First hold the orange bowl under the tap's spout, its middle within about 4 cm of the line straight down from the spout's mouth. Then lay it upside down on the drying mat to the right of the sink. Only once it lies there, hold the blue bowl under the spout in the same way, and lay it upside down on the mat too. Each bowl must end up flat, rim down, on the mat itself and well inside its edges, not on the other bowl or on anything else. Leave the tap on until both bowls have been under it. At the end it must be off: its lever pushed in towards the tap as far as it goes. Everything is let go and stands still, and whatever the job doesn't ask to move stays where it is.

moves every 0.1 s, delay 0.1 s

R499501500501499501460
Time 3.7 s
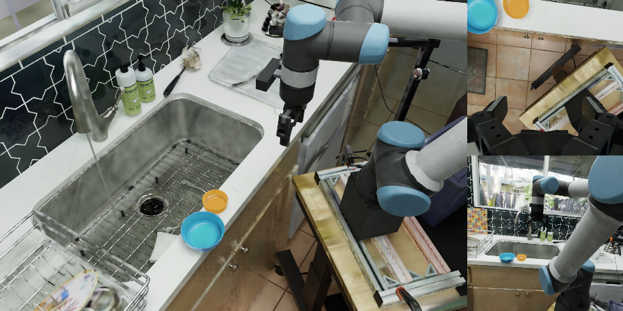C546 R534668432502600501546498589085

R499502500501497502460
R495508499504490503460
R493514499507484505490
R488523498512472506464
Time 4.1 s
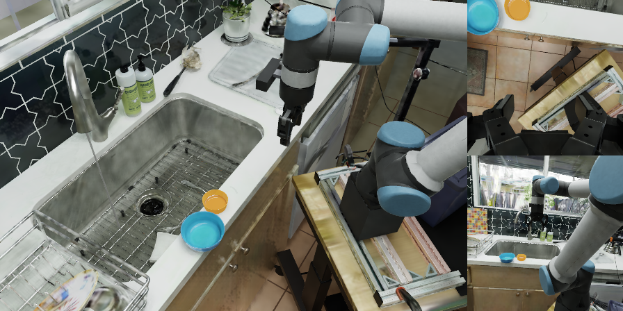C546 R533669432500600503542497591055

R484531497516464507479
R480538497521455506489
R477542496524450505489
R476545496527447502500
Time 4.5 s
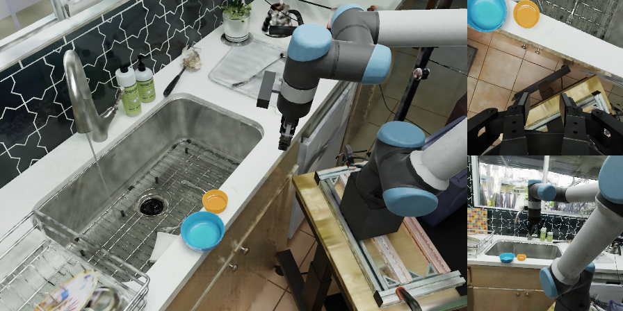C546 R528676432491598516513485598034

R475546495530446500500
R475547495532447497500
R475547495533447495500
R476547495535449492500
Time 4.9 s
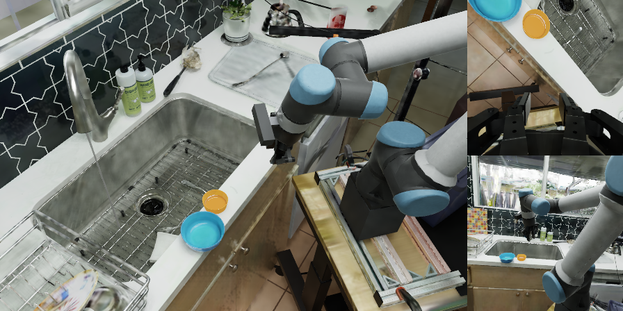C546 R521686431480592533470462587034

R476547495537450490500
R476547495538452487500
R476547495540453485500
R476547495541455483500
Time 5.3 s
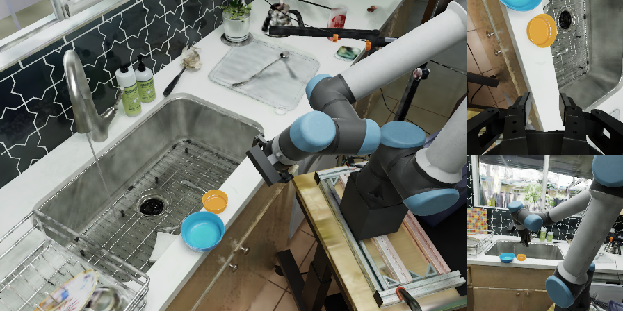C546 R515697430470581550436444553034

R476547495542457481500
R477546495544459479500
R477546496545461477500
R478545496545465476500
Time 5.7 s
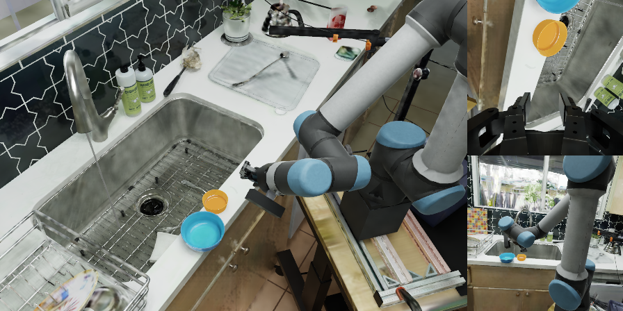C546 R508708429461567563416446506034

R478544496545468475500
R482539496540474478500
R484533496535478480500
R489525497526485485500
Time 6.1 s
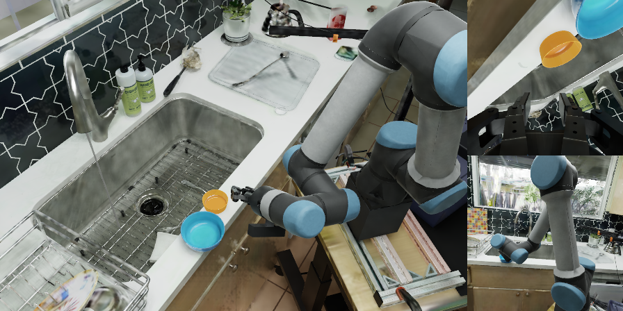C546 R503718428455551574411468467034

R492517498518490489500
R496511499511494493500
R498506500506497496500
R500504500503498498500
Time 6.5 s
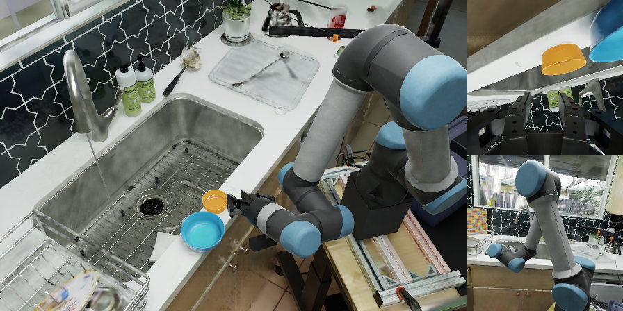C546 R501722428453544577412481457034

R500502500
hold
hold
hold
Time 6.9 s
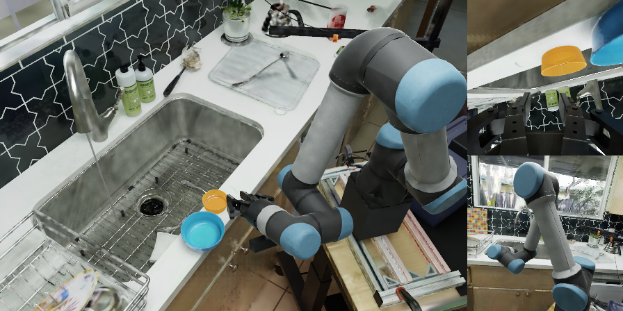C546 R500722428453543577412482456034

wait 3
R500502502
R499504504
R494510511
R490516517
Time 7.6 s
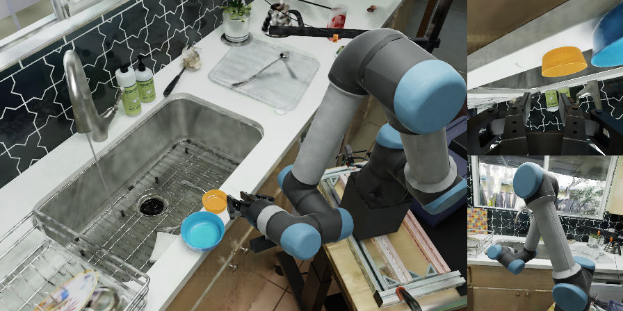C546 R500723428452543577412483455034

R487521523
R485524526
R484523526
R484521525
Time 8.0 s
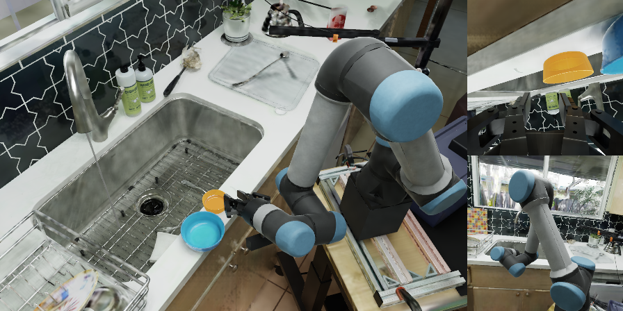C546 R498727433452543577412483455034

R485518523
R486516521
R489513516
R492510512
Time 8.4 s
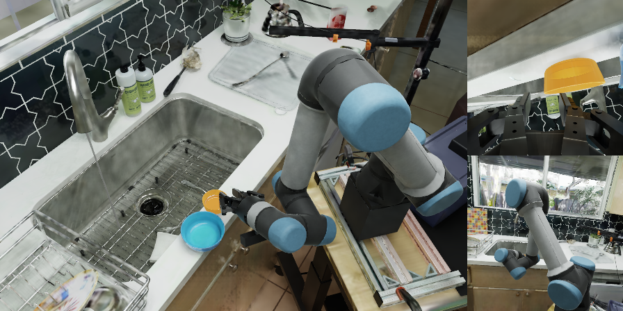C546 R495732439452543577412483455034

R494506508
R496504505
R497502503
R498501502
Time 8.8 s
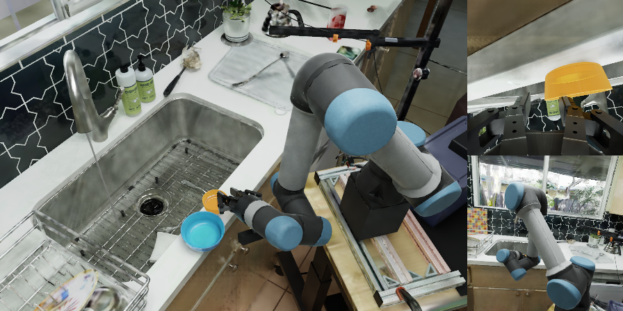C546 R494734440452543577412483455034

hold
hold
hold
hold
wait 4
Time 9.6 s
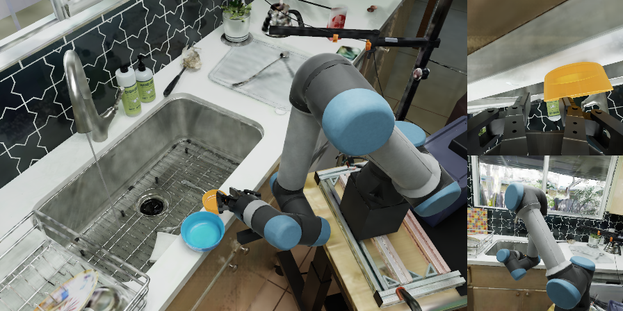C546 R493734441453543577412482456034

R500500499500500500466
R500500499500500500466
R500499499500500500466
R500499500
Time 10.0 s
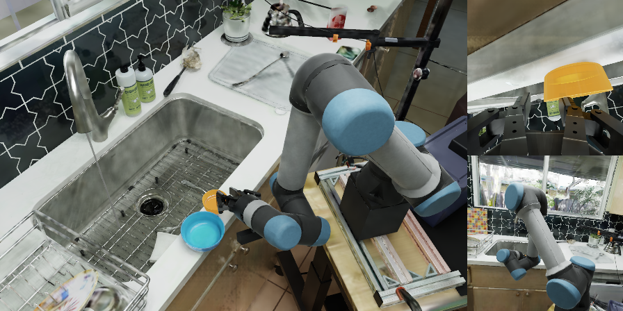C546 R493734441453543577412482456026

R500499500500500500481
R500499500500500500495
R500496500500500500495
R500494500500500500495
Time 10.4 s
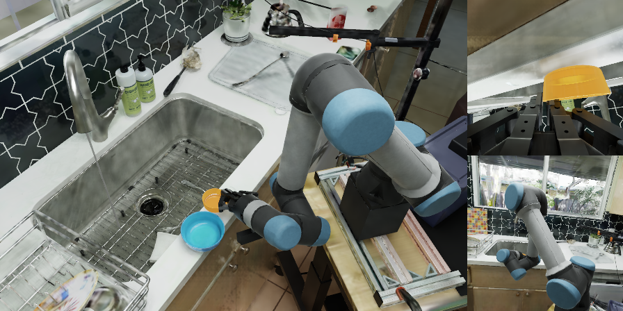C546 R493734441453544577412483456005

R500482500
R500472500
R494461501
R487453503
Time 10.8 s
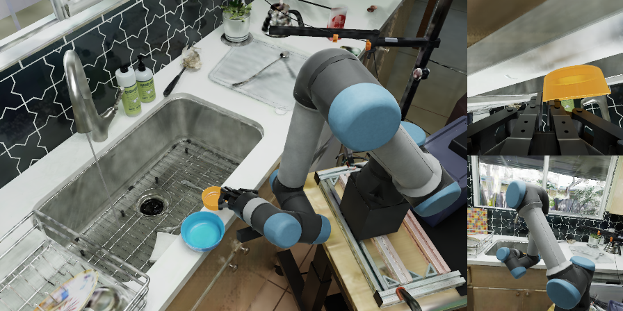C546 R493730441453544577412483456005

R467455507
R448459511
R427467516
R412473519
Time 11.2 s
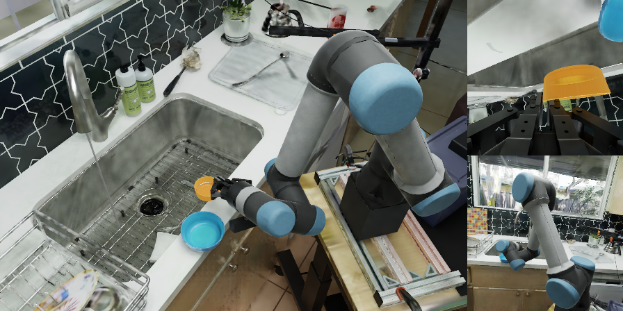C546 R484719442453544577412483456005

R402476521
R397479523
R394481523
R393482524
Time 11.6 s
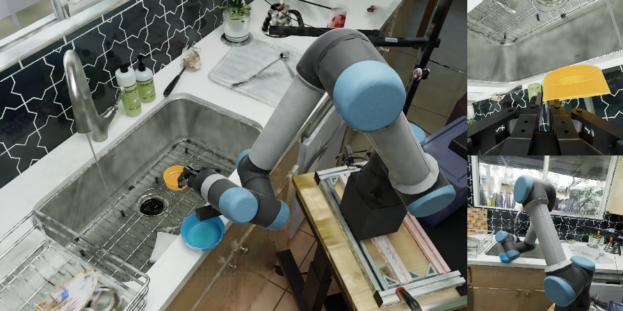C546 R464714447453543577412482456005

R393483524
R393484524
R395484524
R397485524
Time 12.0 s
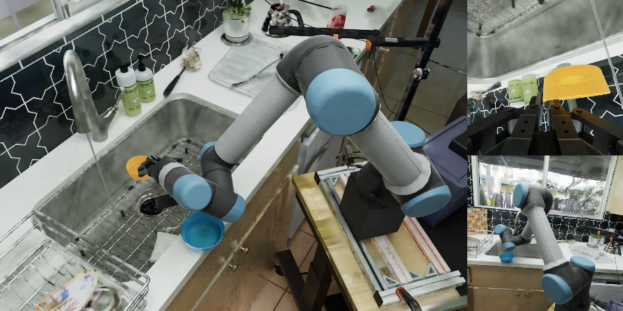C546 R435709453452543577412482456005

R412487521
R426490518
R449494513
R467498509
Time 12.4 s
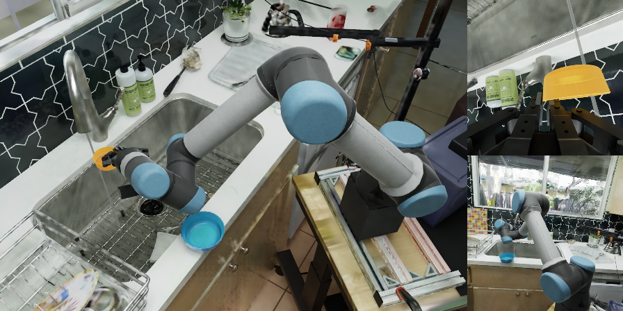C546 R416705457452543577412482456005

R482500505
R491502504
R496503503
R498503502
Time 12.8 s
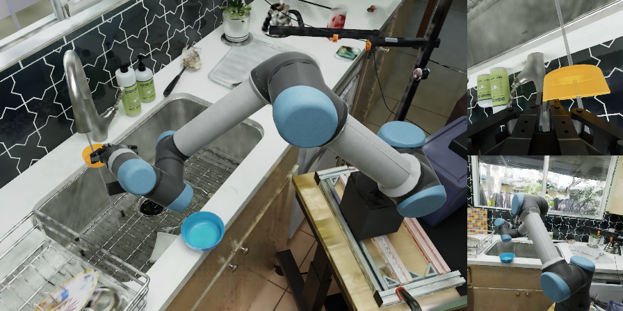C546 R410704458452543577412482456005

R499503502
R500502501
hold
hold
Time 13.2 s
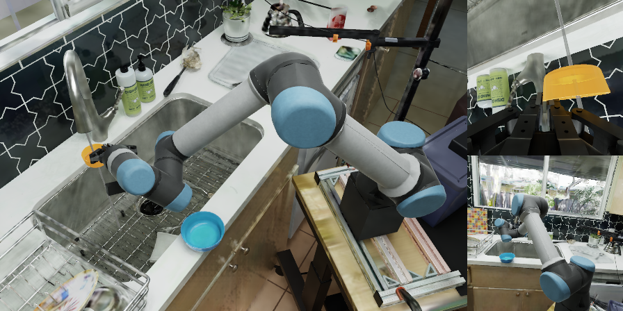C546 R410705459453544577412483456005

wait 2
R501500501501499498495
R502500503503499497495
R507499510507497489495
R511499516512495483495
R518498527518491471495
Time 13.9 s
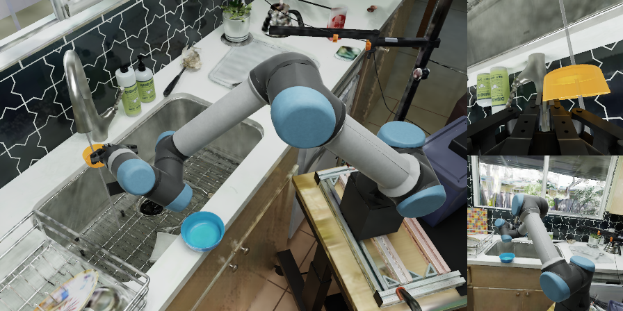C546 R411706460454544577412489454005

R523497536523488462495
R527496543526486453495
R530495548528485447495
R532495550528484443495
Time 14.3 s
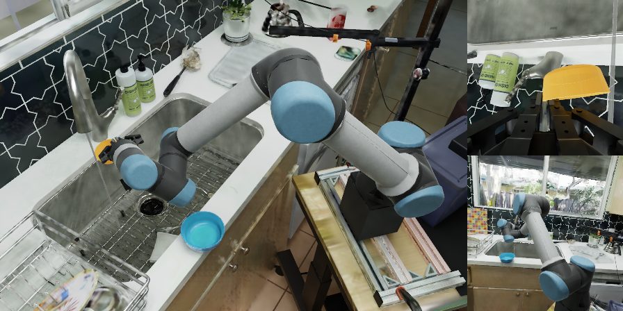C546 R416706469460543581420527446005

R534494551528484441495
R534494552526484440495
R534494552524484439495
R534494552522484438495
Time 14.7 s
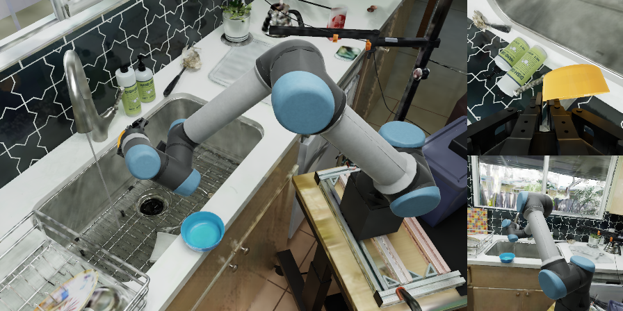C546 R424705481470542586453572449005

R534495552520484437495
R534495552518484436495
R534495552517484435495
R535496555514486437495
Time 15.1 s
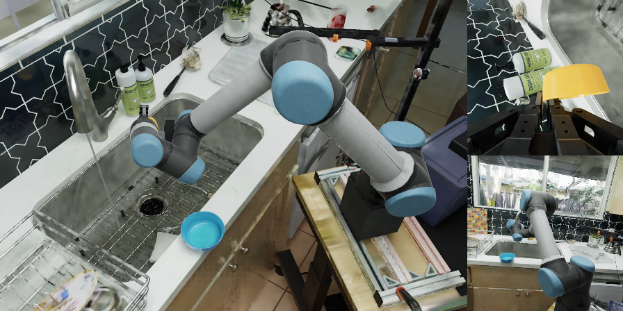C546 R433705493481541589504591459005

R536496557512487438495
R538499565509492444495
R539501571507495450495
R541505580504500457495
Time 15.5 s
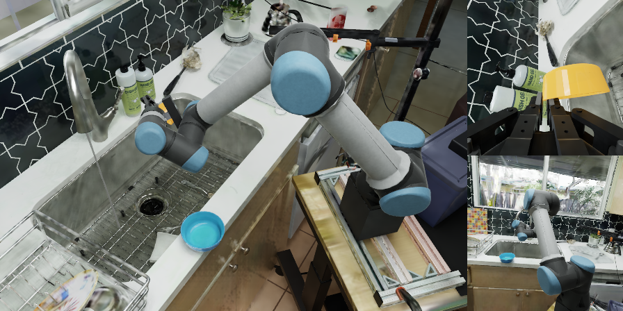C546 R441705507493540591552580469005

R543507588502504463495
R545509593501507467495
R546512596500509470495
R546514598498510471495
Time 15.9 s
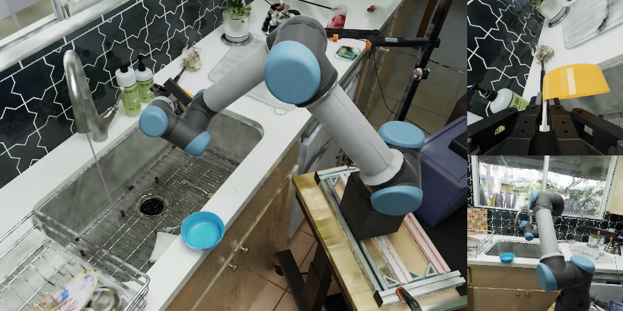C546 R451707525506539592571563469005

R546514598497510472495
R546514599496510473495
R546514599495510473495
R545515598494510474495
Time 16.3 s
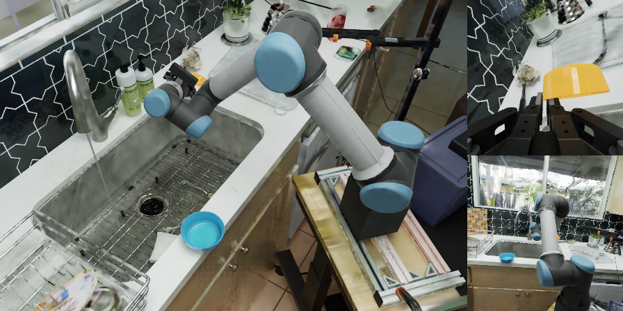C546 R462710549522538590581544462005

R545516598493511475495
R545519595493511478495
R545522592494512481495
R544527587496512486495
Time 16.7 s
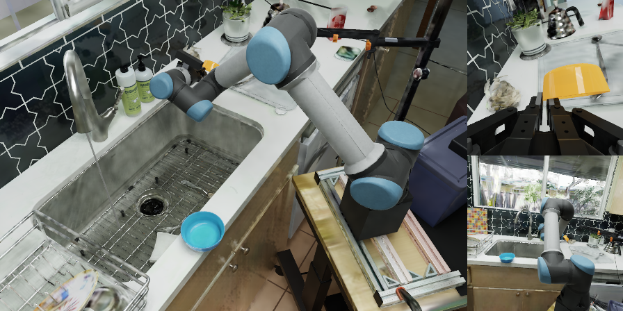C546 R474715575540536584585522451005

R543531582498513490495
R541534576500513493495
R540536572501512496495
R536534563502511497495
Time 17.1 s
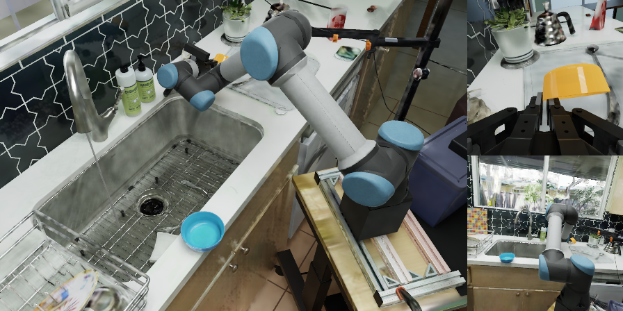C546 R485723594551534579580514442005

R532532556502509498495
R526528545502507499495
R520525536502505499495
R515520527501504499495
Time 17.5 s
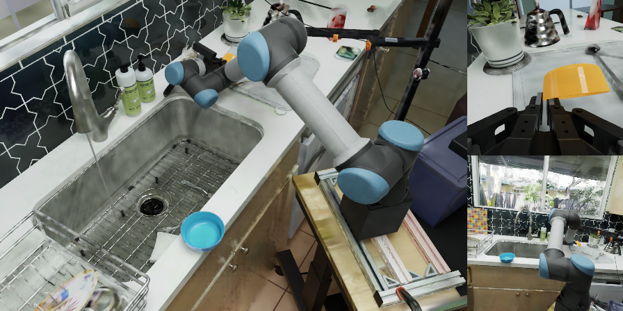C546 R493730607557532576576513437005

R511516520
R508511514
R505508510
R503504506
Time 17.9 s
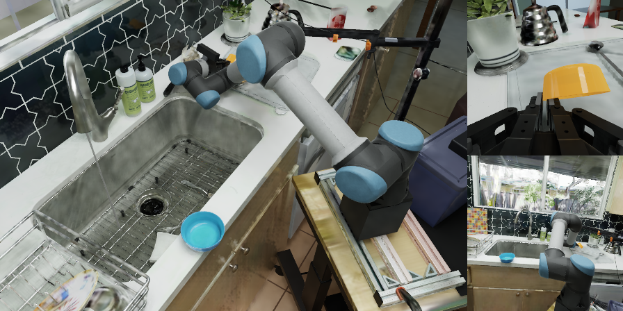C546 R495734611559531574575513435005

R502502504
R501501502
hold
hold
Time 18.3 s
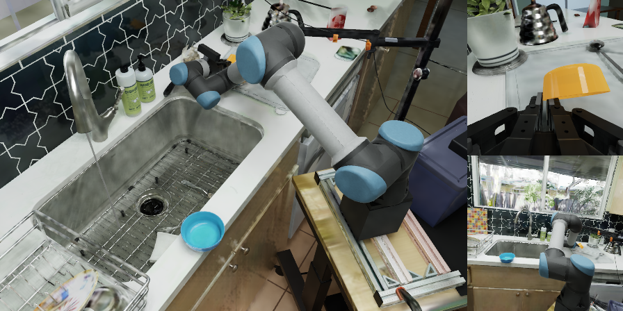C546 R496735612559531574575513435005

hold
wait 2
R499499500501500500521
R500499500501500500521
R500499500501500500521
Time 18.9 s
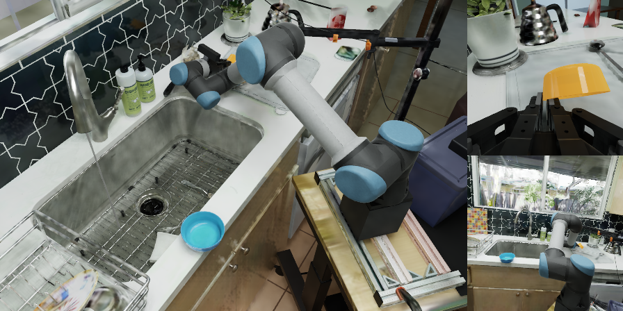C546 R496735612559531574575513435005

R500500500500500500521
R499500499499500500510
hold
R497501496495497502500
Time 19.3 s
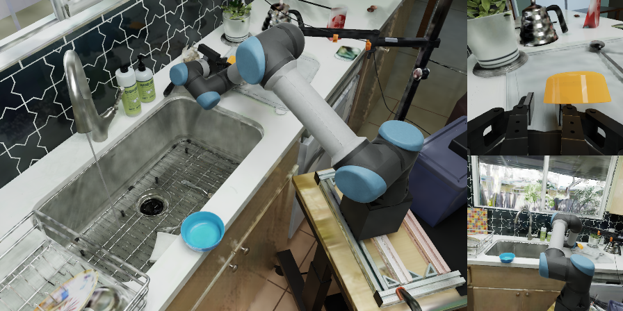C546 R496735612559531575575513435026

R496501494492494503500
R493501490487491505500
R490501487484488506500
R487500482483487507500
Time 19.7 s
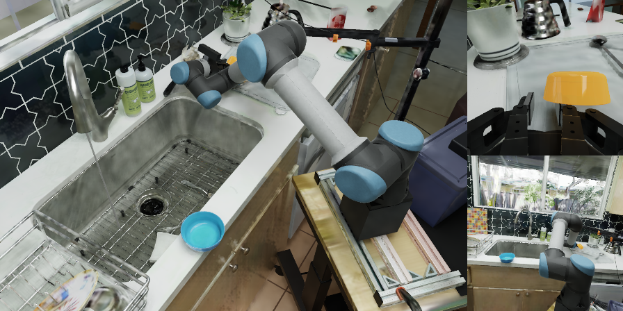C546 R495736611556537575577511437026

R485499478483487508500
R483498473486488507500
R480497470489490506500
R477494466493491504500
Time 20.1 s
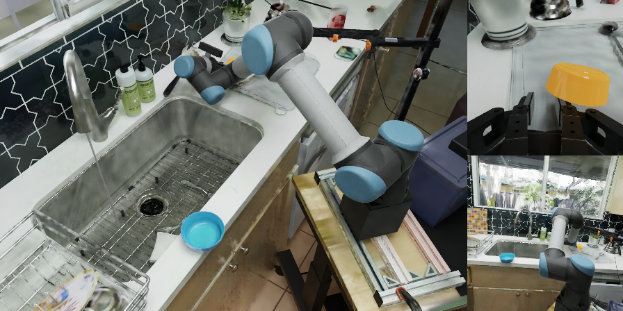C546 R491737605544551574583507445026

R475491463496492502500
R473485462499493500500
R473480462500493499500
R477480468501494498500
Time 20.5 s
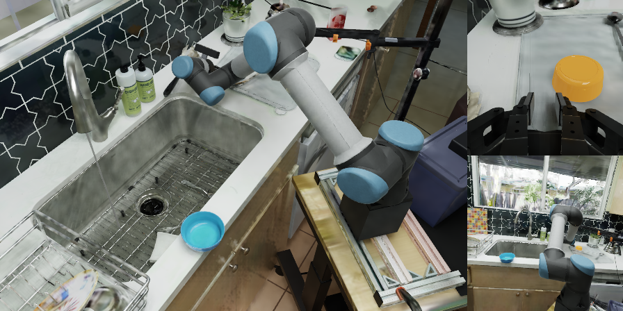C546 R486735598539554574586507450026

R482482475501496498500
R488487483501497499500
R493491490
R496494494
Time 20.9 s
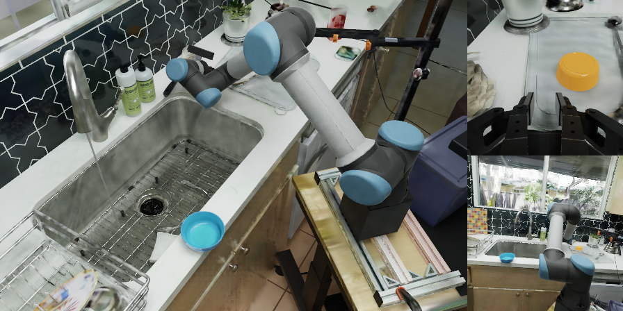C546 R481731591537553576588506453026

R498495497
R499496498
R499496499
R499497499
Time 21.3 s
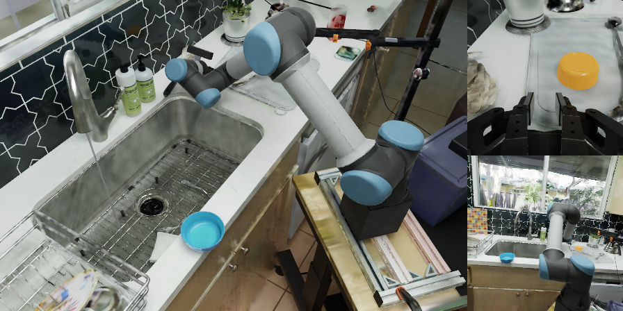C546 R480731591537553577588506454026

R499498499
hold
hold
hold
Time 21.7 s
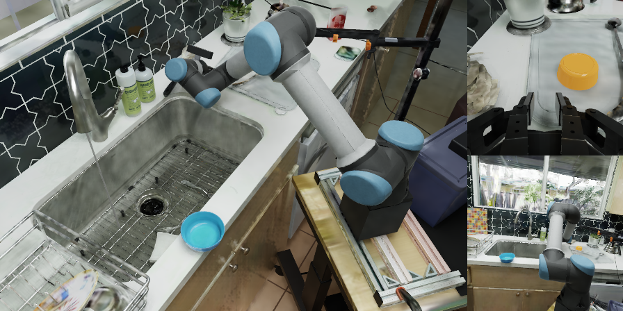C546 R480730591536553577588506454026

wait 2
R500498497500500500508
R500496494500500500508
R498487481501499501508
R496479469502499502508
R494468449504499505500
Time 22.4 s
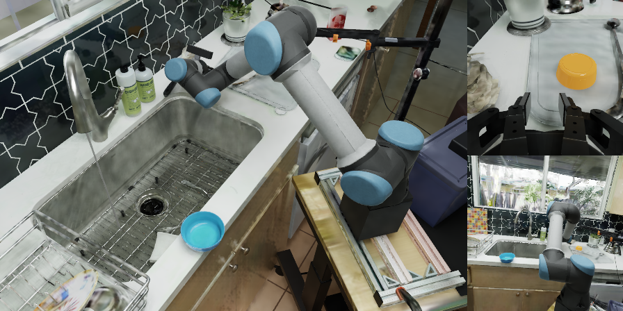C546 R480729589536553577589507454034

R492460434506499508500
R494459418509501516500
R496461406511503523500
R500468396512507533500
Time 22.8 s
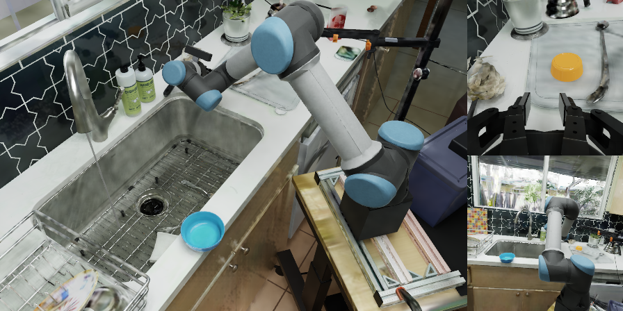C546 R478720574532551580588515455034

R504474388513510542500
R507479383512512548500
R509483380512513553500
R511485379510514555500
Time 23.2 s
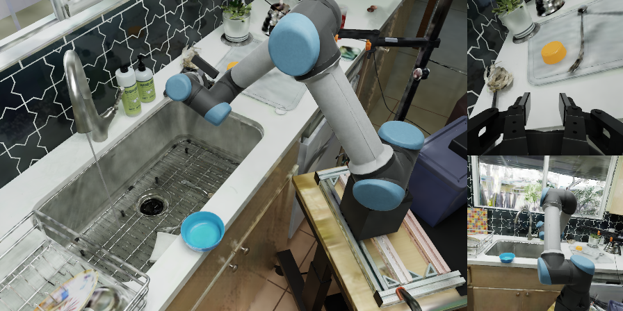C546 R478713545520550584572551452034

R511486378508514557500
R511486378505514558500
R511486378503514558500
R511486378500514558500
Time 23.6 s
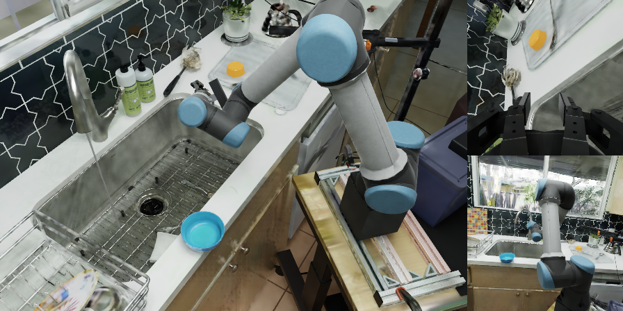C546 R479709515506550586534580451034

R511486378498514558500
R511486378495514558500
R512486378493514558500
R512487378490514557500
